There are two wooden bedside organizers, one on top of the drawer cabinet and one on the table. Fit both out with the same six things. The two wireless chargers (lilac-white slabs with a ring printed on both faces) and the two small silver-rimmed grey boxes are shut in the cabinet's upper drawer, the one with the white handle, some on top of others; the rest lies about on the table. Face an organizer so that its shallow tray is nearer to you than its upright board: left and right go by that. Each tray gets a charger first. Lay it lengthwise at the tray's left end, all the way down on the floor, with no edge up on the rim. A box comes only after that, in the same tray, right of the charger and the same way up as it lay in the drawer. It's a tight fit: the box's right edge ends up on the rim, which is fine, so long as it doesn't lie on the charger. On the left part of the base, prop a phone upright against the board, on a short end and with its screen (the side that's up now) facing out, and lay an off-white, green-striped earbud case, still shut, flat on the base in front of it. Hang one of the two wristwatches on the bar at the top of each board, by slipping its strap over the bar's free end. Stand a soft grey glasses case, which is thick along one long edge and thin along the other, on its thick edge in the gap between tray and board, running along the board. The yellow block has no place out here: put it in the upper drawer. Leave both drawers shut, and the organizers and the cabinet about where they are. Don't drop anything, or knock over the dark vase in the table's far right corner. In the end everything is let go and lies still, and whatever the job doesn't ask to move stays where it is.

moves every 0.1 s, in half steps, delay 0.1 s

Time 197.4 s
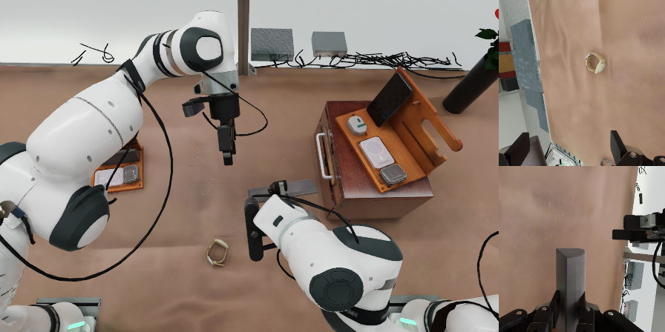C563 R520676320485573567489431572024e623592213 L494684343508573432509567574089e418624296

R605490527496538502490 L475554457540544503500
R605490527496538502490 L469550453540544503500
R605492527496538502490 L465548451538546501500
R603492527494538502490 L464546449538546501500
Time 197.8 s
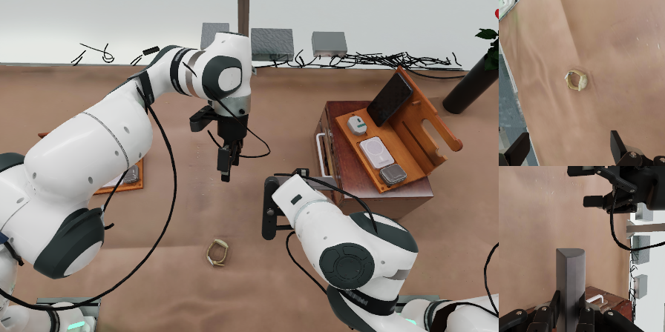C563 R532674326495575566503434575024e625593212 L493693337494584447527553580089e421616285

R603494527494538502490 L464548449538546501500
R603494529494538502490 L466548449538546499500
R601494531494538502490 L468546449538546499500
R603496533494538500490 L467544451536548499500
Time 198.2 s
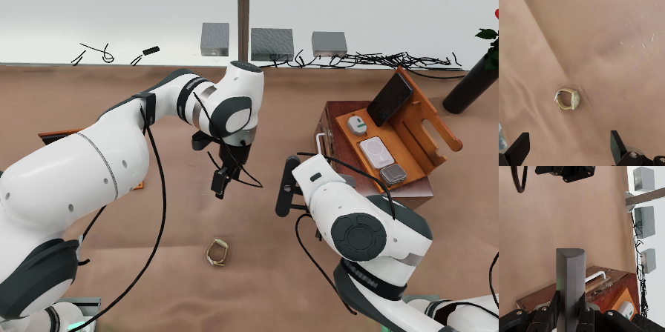C563 R544673331504579562518439577024e626593212 L490701330483592464546539579089e419607273

R603496535494538500490 L469542451536548499500
R601496535494538500490 L471542453538548497500
R599494535492538500490 L475540453538550497500
R597492533492538500490 L479538451538550495500
